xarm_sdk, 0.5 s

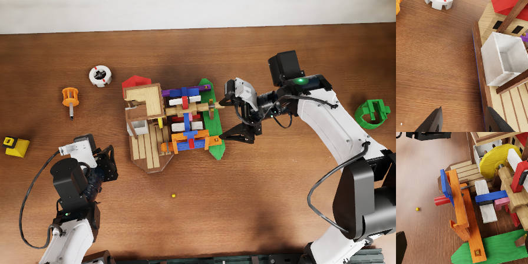R 345 -47 180, -3 82 -57, 98 -8 -16, 94. L 307 263 92, 84 -12 -53, 6 -95 31, 35. Camera 19 32 914, 37 -2 -93, -4 -100 0
right.set_servo_cartesian([344.5, -47.3, 180.4, -164.2, -53.3, 72.5])
right.set_gripper_position(839)
left.set_servo_cartesian([306.5, 263.0, 91.8, 150.1, -52.2, 28.1])
left.set_gripper_position(313)

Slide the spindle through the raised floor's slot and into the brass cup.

right.set_servo_cartesian([365.2, -85.3, 212.7, -161.4, -44.7, 56.2])
right.set_gripper_position(846)
left.set_servo_cartesian([319.7, 324.8, 75.9, 168.7, -57.3, 15.7])
left.set_gripper_position(321)
